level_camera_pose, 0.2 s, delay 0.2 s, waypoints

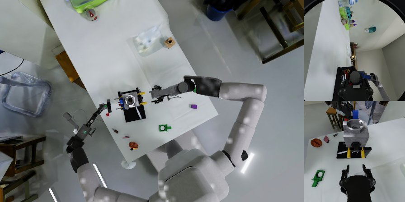R -3 1200 94, -69 71 -15, -20 1 98, 54. L -313 1177 26, 57 10 82, 16 -99 1, 40. Camera 1318, -1 100 5, 100 1 0
R499800273431571485480501598054 L422794256557510582516401501040

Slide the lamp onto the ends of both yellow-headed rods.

L421792257554500584500400500000
